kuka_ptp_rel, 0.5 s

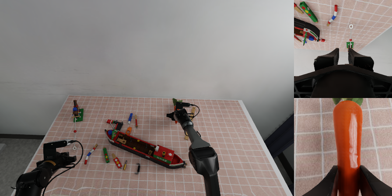R joints 12 141 -122 -16 41 25, 615 -216 51, 57 -6 -82, -9 -100 1, 24. L joints 15 51 -41 -6 41 6, 254 344 216, 68 12 -72, -18 98 0, 20. Camera -43 -37 890, 70 2 -71, 3 -100 0

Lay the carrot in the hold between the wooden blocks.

R: PTP_REL {A1 -0.01, A2 0.12, A3 -0.18, A4 0.06, A5 0.08, A6 -0.06}
R: GRIP(0.0)
L: GRIP(21.2)
